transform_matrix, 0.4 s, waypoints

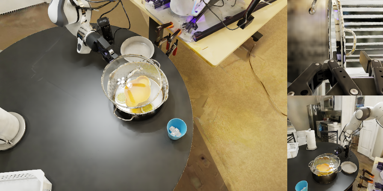R 493 63 140, -5 100 2, 2 -2 100, 45. Camera 768 547 904, -29 -33 -90, -74 67 0
matrix: -0.999 0.021 -0.046 0.493 -0.046 -0.020 0.999 0.063 0.020 1.000 0.021 0.140; gripper: 0.045

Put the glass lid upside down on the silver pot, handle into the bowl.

matrix: -1.000 0.007 -0.005 0.496 -0.005 0.000 1.000 0.074 0.007 1.000 0.000 0.142; gripper: 0.044
